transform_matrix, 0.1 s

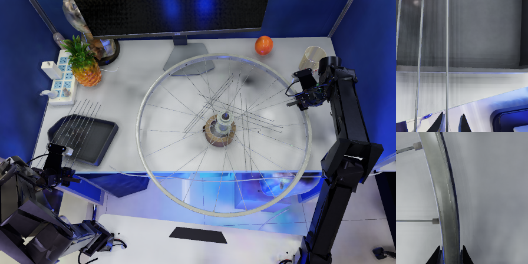R 523 -311 62, 26 12 -96, 42 -91 -1, 13. L 206 461 38, 50 -10 -86, -15 -99 3, 11. Camera 12 -14 886, 40 7 -91, 11 -99 -2
right matrix: 0.872 0.417 0.258 0.523 0.398 -0.909 0.124 -0.311 0.286 -0.005 -0.958 0.062; gripper: 0.013
left matrix: 0.855 -0.149 0.497 0.206 -0.114 -0.988 -0.100 0.461 0.507 0.029 -0.862 0.038; gripper: 0.011

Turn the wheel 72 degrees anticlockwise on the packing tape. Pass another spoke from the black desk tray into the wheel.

right matrix: 0.872 0.417 0.257 0.523 0.398 -0.909 0.124 -0.311 0.285 -0.006 -0.958 0.061; gripper: 0.000
left matrix: 0.861 -0.141 0.488 0.204 -0.111 -0.990 -0.089 0.463 0.496 0.023 -0.868 0.037
